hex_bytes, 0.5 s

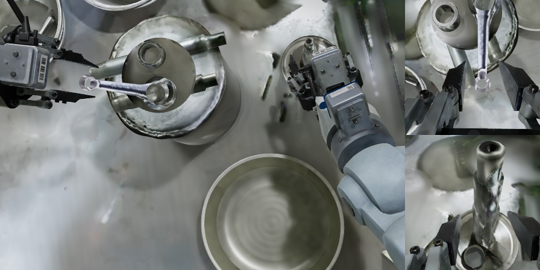R 0 821 208, -28 64 71, 93 0 36, 54. L -273 599 130, 50 87 -1, -15 8 -98, 36. Camera 880, -20 97 9, 98 21 0

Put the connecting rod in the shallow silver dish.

8007FE6C28008008007438158049707F7805817A63
